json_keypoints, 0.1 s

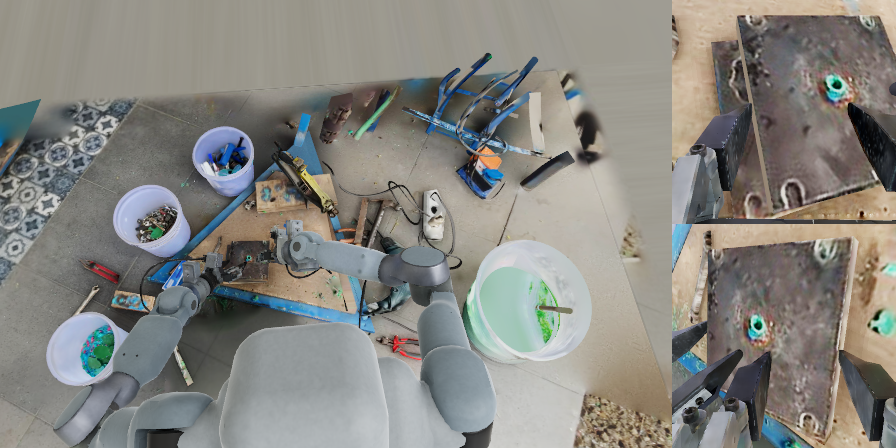R 481 179 50, 19 54 -82, 5 -84 -54, 45. L 483 268 48, 57 -38 -73, -29 -92 25, 61. Camera 25 -37 1443, 37 -2 -93, -9 -100 -2
{"right": {"points": [458.7, 114.4, 148.7, 479.6, 206.1, 67.4, 482.9, 151.3, 32.5]}, "left": {"points": [414.2, 313.8, 134.8, 471.2, 230.8, 58.0, 494.8, 305.4, 37.5]}}

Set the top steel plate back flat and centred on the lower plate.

{"right": {"points": [455.3, 142.7, 163.5, 474.9, 237.0, 85.9, 478.6, 188.1, 50.8]}, "left": {"points": [413.4, 297.1, 139.0, 468.8, 209.6, 67.2, 493.9, 278.4, 43.9]}}
